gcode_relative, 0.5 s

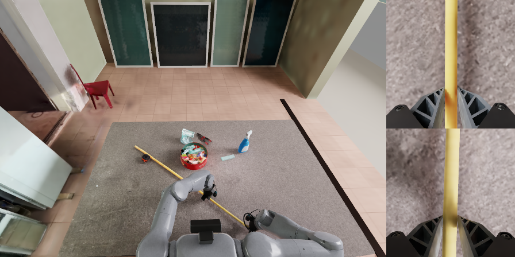R 206 -337 28, 12 16 -98, 78 -62 -1, 15. L 411 -91 23, -14 -18 -97, -78 63 0, 14. Camera -112 58 1326, 69 -3 -72, -3 -100 1

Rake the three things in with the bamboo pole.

T1 G91 G1 X14.9 Y-15.3 Z0.4 A-0.1 B-0.2 C4.3 S0.0
T2 G91 G1 X-4.6 Y-0.6 Z0.3 A0.1 B-0.1 C4.3 S0.0
